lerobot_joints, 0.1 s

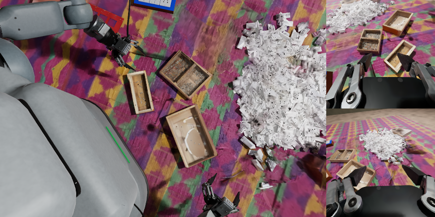R joints -121 53 45 115 30 -5 -11, 296 -333 230, 77 22 -60, 28 -96 1, 101. L joints 92 -41 -25 -93 -9 -9 47, 278 231 148, 31 -69 -65, -93 -38 -5, 71. Camera 206 -47 1233, 4 6 -100, 83 -55 0
{"right_j1.pos": -120.5, "right_j2.pos": 53.3, "right_j3.pos": 44.8, "right_j4.pos": 114.6, "right_j5.pos": 29.9, "right_j6.pos": -4.7, "right_j7.pos": -10.8, "right_grip.pos": 100, "left_j1.pos": 91.8, "left_j2.pos": -40.5, "left_j3.pos": -24.6, "left_j4.pos": -93.5, "left_j5.pos": -8.7, "left_j6.pos": -8.7, "left_j7.pos": 46.5, "left_grip.pos": 70}

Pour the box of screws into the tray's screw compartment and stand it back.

{"right_j1.pos": -120.5, "right_j2.pos": 53.3, "right_j3.pos": 44.8, "right_j4.pos": 114.6, "right_j5.pos": 29.9, "right_j6.pos": -4.7, "right_j7.pos": -10.8, "right_grip.pos": 100, "left_j1.pos": 82.4, "left_j2.pos": -40.6, "left_j3.pos": -17.9, "left_j4.pos": -88.5, "left_j5.pos": -5.0, "left_j6.pos": -11.8, "left_j7.pos": 53.4, "left_grip.pos": 61}
